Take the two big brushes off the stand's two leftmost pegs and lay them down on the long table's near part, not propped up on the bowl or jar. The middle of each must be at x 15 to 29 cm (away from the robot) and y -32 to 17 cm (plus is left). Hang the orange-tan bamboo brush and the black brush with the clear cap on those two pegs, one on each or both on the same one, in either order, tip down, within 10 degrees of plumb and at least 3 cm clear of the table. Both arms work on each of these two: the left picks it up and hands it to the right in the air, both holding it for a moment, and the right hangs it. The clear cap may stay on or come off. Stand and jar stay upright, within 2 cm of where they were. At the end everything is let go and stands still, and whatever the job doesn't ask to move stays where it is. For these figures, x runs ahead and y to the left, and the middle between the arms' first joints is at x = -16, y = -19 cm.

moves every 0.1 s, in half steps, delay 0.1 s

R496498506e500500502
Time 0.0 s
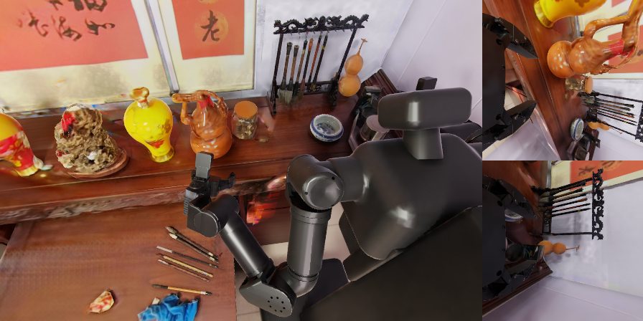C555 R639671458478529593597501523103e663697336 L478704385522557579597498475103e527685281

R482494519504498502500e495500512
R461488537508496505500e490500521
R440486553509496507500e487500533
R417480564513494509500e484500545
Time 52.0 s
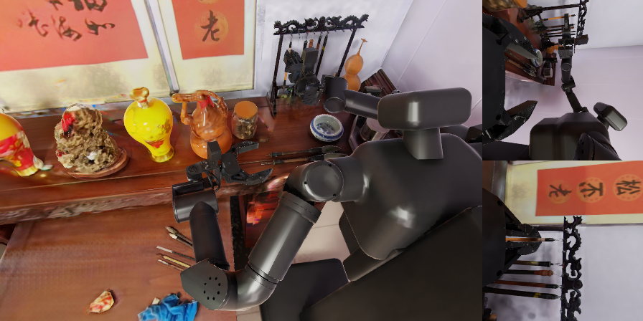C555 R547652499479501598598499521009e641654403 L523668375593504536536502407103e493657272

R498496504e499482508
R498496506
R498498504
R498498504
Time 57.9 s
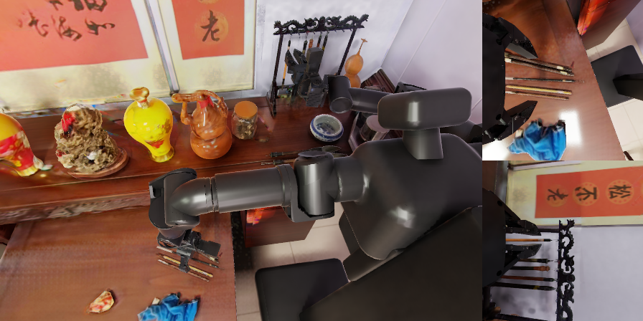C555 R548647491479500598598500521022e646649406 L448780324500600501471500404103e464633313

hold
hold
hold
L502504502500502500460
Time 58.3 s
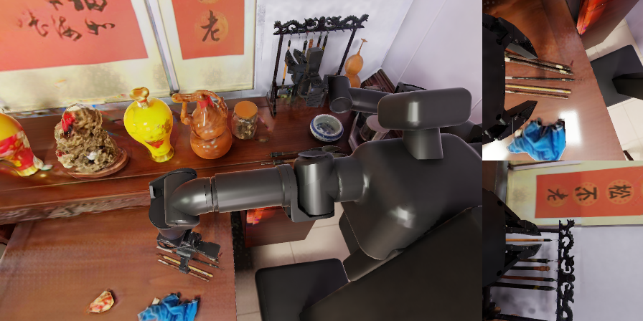C555 R548647491479500598598500521022e646649406 L449780324500600500471500404103e464633313

L502508502500502500460
L502512502500500500460
L500516498498500500460
L500518496498502500460
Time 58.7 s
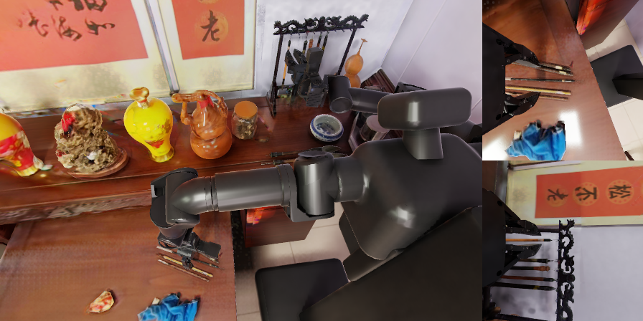C555 R548647491479500598598500521022e646649406 L449782324500600500471500404057e464635315

L502518498500502500464
L502516496500500500477
L500514494498500500490
L500512496
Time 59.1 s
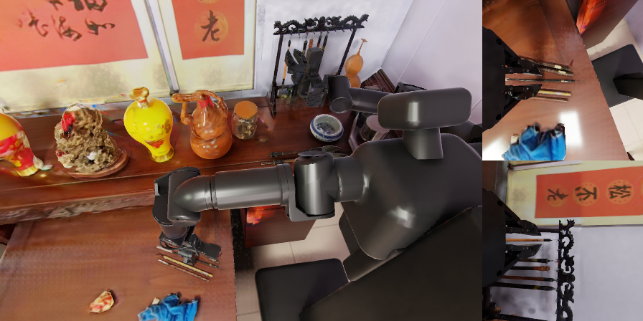C555 R548647491479500598598500521022e646649406 L449785325500600500470500405022e465638317

L500512496
L502512496
L502512494
L500512496
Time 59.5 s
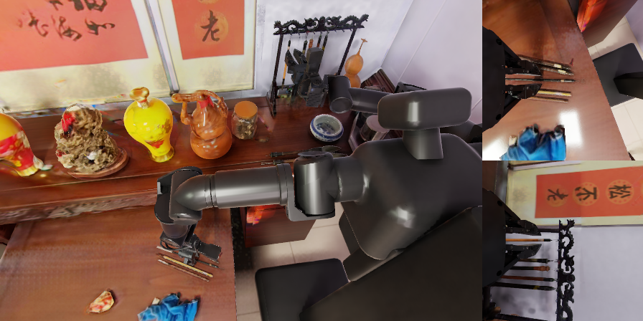C555 R548647491479500598598500521022e646649406 L449788325500600500470500405021e465640319

L498512496
L500510496
L502510496
L500506496500500500479
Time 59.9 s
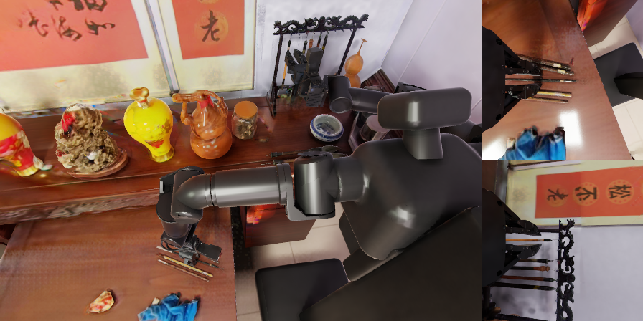C555 R548647491479500598598500521022e646649406 L449790325500600500470500405017e465642321

L500504496500500500479
L498502496498500502487
L500502496498500502493
L500500496500500500493
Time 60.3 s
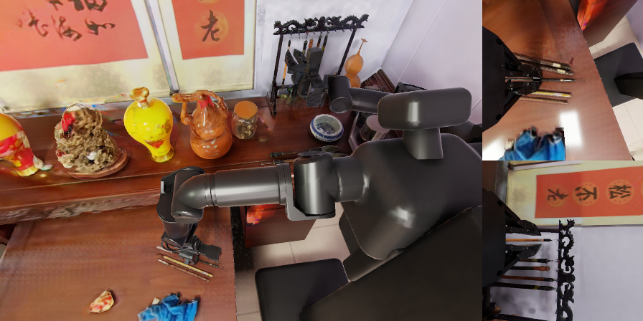C555 R548647491479500598598500521022e646649406 L449790325500600500470500405007e466642321

L498500496500500500493
L500492496
L500484496
L498476502
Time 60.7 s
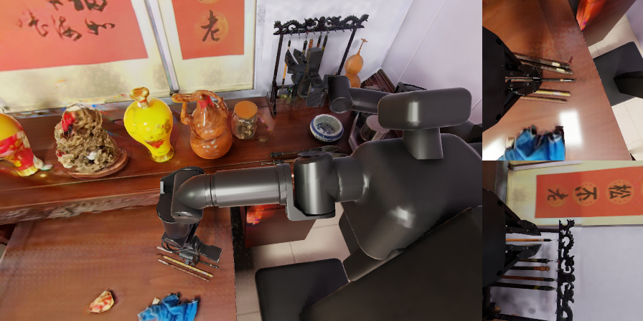C555 R548647491479500598598500521022e646649406 L450789323500600499470499405007e465640320

L496470506
L498468506
L498468504
L498476504
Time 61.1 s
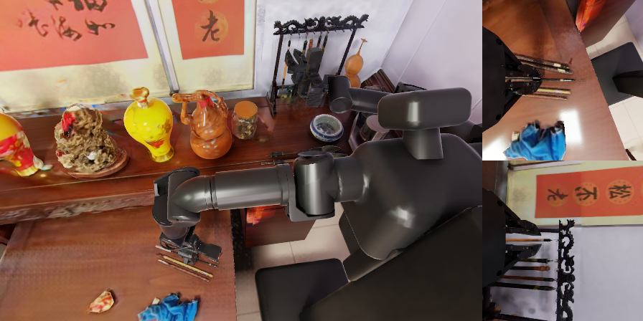C555 R548647491479500598598500521022e646649406 L449783323500600499470499405007e464636316

L498488504
L500496504
hold
hold
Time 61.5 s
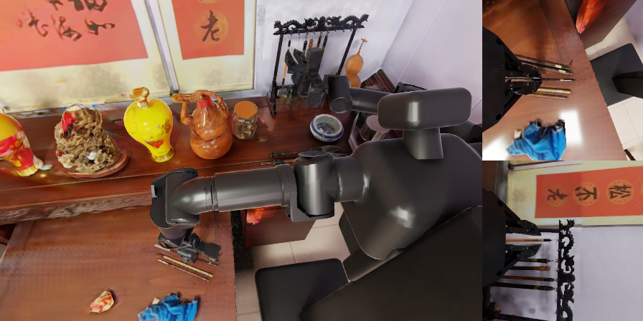C555 R548647491479500598598500521022e646649406 L449781324500600500470500405007e464634314

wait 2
L498498504500498500493e500498498
L495490512500490502493e501492492
L490476521502478502493e499482484
L489464533502468502493e500476472
L493454540502460500493e503472462
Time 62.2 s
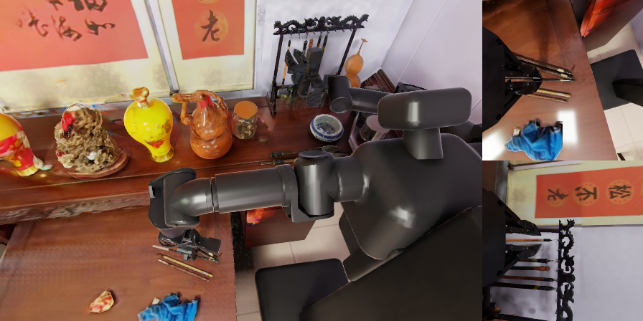C555 R548647491479500598598500521022e646649406 L448777327499600499484498401007e465631310

L508446555504452494493e506472452
L526438558507446487493e511474443
L549430568510444477493e517482433
L574422576511446467493e524492426
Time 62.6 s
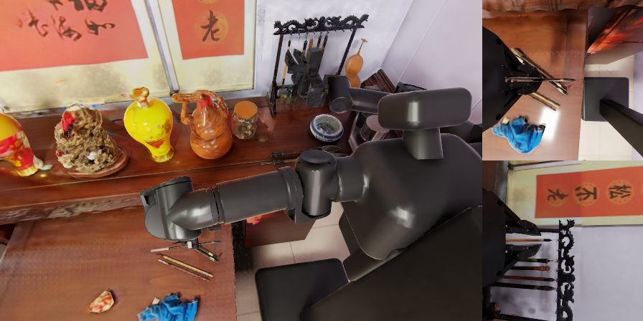C555 R548647491479500598598500521022e646649406 L454765336510600501522499402007e467627300

L599410592513450457493e530506422
L618394604518454447493e536520421
L631374615525462438493e542536423
L639354615531472432493e548550430
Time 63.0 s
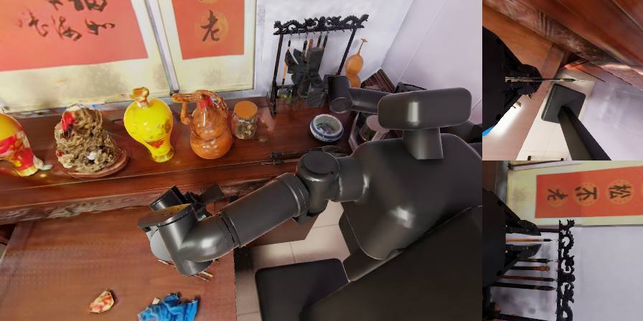C555 R548647491479500598598500521022e646649406 L484739358550584522553491415007e475631283

L638334611536482431493e551562438
L631318595540494431493e552572450
L616310575543502435493e553576462
L598312554545508441493e550576474
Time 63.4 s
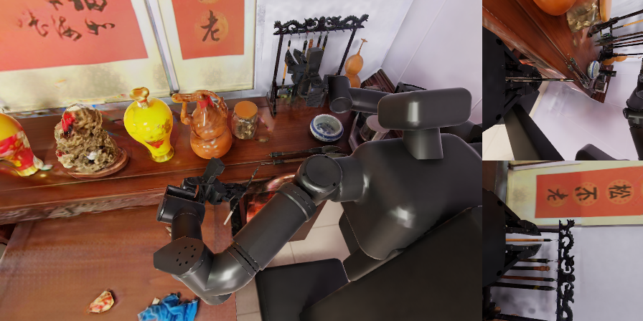C555 R548647491479500598598500521022e646649406 L508707373579547539550487415007e483642275

L580324530542512449493e547572486
L563346511540514457493e543566493
L546376498535514467493e534556499
L531412492526510476493e526542502
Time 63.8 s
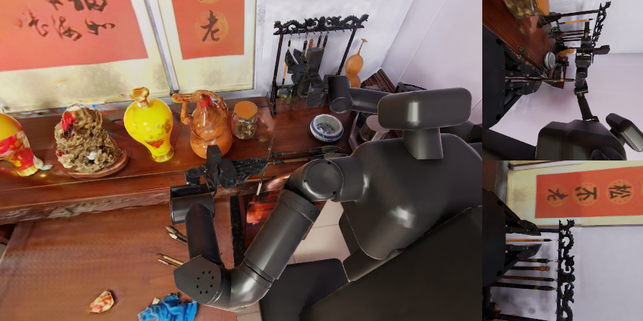C555 R548647491479500598598500521022e646649406 L522674375592508538538497408007e491654272

L516448495515506487493e516524501
L506480498506502494493e506510502
L500496500
hold
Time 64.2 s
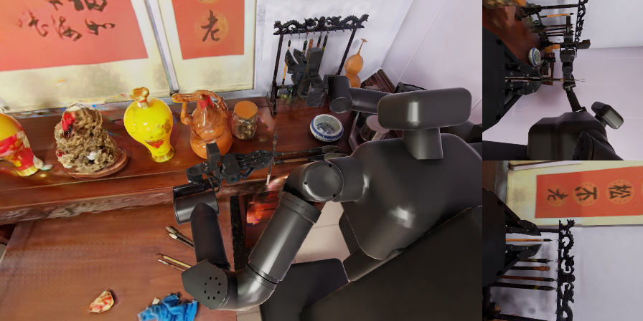C555 R548647491479500598598500521022e646649406 L524668374594500535535502407007e494658272

hold
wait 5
R494500496500496500500e502502500
R481504484500488500500e510506499
R465510465500476498500e520510498
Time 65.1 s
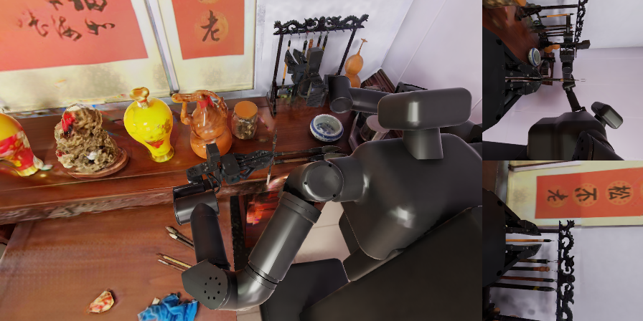C555 R546647489473500596596500527022e648650405 L524668374593500536536501407007e494658272

R450520442500466498500e531516494
R440524419500458498500e537520493
R434530393500448498500e545524489
R436530369500442498500e551524486
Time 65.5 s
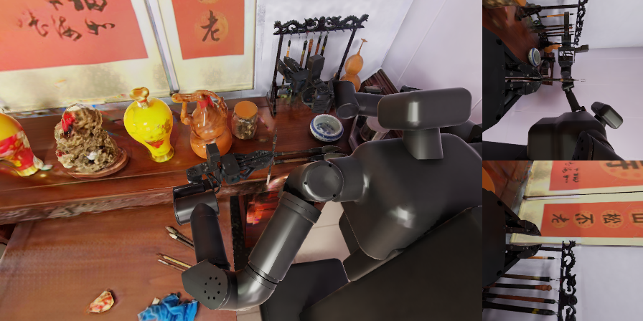C555 R534650474446499584584499554022e654653404 L524668374593500536536501407007e494658272

R444532345498440498500e556526482
R452528322498436498500e556524480
R467524305498434498500e558522478
R486520296498436498500e558520476
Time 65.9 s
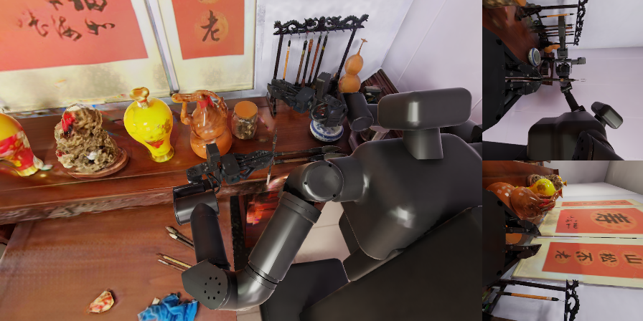C555 R523655438414501550550498586022e665657401 L524668374593500536536501407007e494658272

R502514294496438500500e554518474
R516508301496442502500e550516474
R527502316498448502500e546514476
R533498336498454502500e540510477
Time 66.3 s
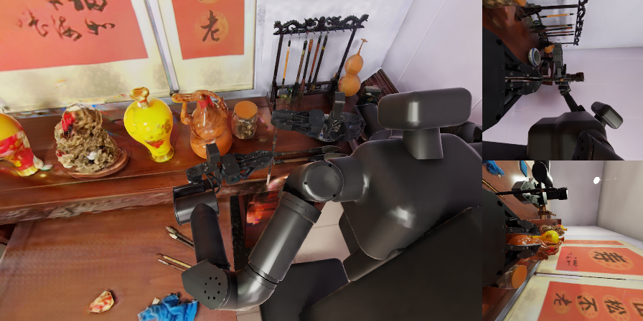C555 R525656397400500509509499600022e675660396 L524668374593500536536501407007e494658272

R535496366498462500500e534508481
R530496402498474500500e525506484
R521494443500486502500e515504489
R508500475500494500500e506502494
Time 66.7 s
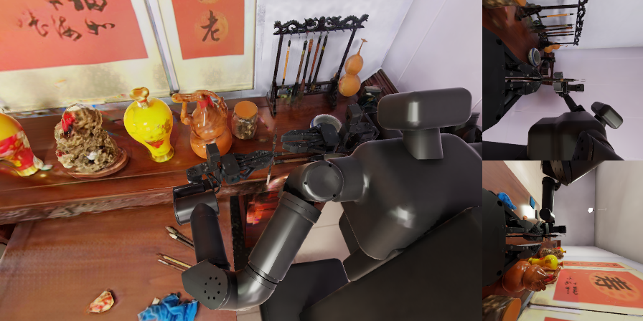C555 R531655376401500489489499599022e681661393 L524668374593500536536501407007e494658272

R503502492
hold
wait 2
R494500498500490500500
R488500497500482500500
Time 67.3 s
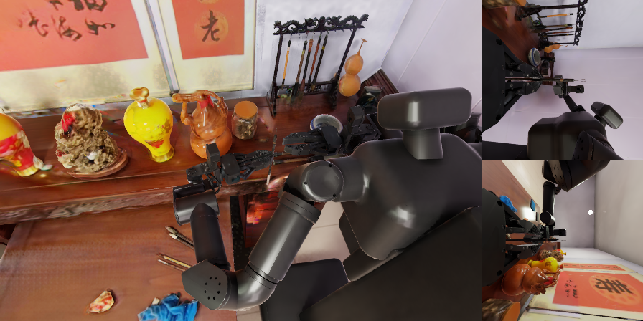C555 R531656374401501485485500599022e680661393 L524668374593500536536501407007e494658272

R479498506500478500500
R475498506500472500500
R471496508502476502500
R469496506502482502500
